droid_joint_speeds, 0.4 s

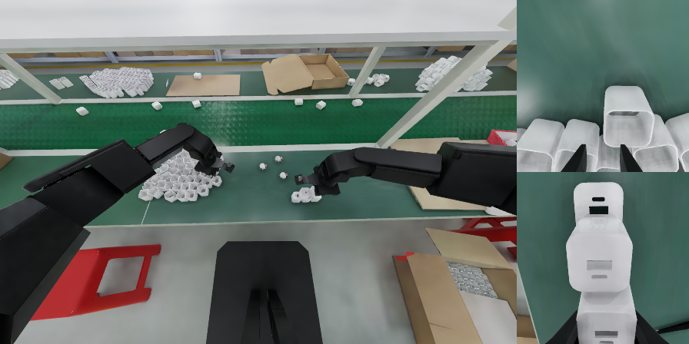R joints -53 46 90 -100 -46 28 65, 434 -200 86, 1 0 -100, 100 0 1, 33. L joints 45 -33 -61 74 19 -74 -54, 527 213 66, 1 0 -100, -94 35 -1, 22. Torso joints 40. Base. Camera 216 24 602, 50 0 -86, 0 -100 -1

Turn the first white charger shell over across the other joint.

[0.02, -0.02, 0.01, 0.02, 0.01, -0.01, -0.01, 0.74, 0.06, 0.00, -0.16, 0.00, -0.02, 0.08, 0.09, 0.83, 0.000, 0.000, 0.000, 0.000]
